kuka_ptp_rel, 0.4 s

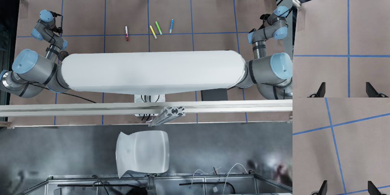R joints 91 -95 97 -100 135 5, 419 -833 213, -12 1 -99, -21 -98 1, 88. L joints -73 -91 -96 -101 -114 -23, 543 764 183, 13 30 -94, 0 -95 -31, 87. Camera -269 26 1637, 18 0 -98, -3 -100 -1

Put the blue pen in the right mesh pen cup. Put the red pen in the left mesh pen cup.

L: PTP_REL {A1 11.59, A2 -6.86, A3 2.09, A4 -3.76, A5 12.44, A6 -12.66}
